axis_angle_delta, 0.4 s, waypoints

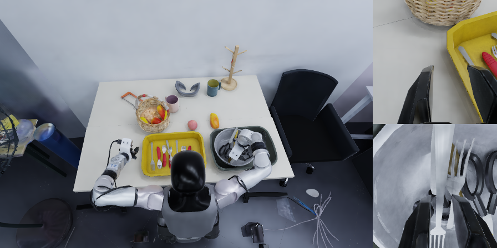R 269 -276 82, -2 2 -100, 64 77 0, 17. L 306 272 121, 78 -25 -57, -29 -96 1, 32. Camera -191 19 1071, 55 -2 -83, -4 -100 0

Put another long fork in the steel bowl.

right position: -0.1 -0.1 0.0; rotation: -0.65 0.32 -0.68 0.6; gripper: 3.0
left position: 0.0 0.1 0.0; rotation: 0.27 -0.31 0.91 0.1; gripper: 3.2
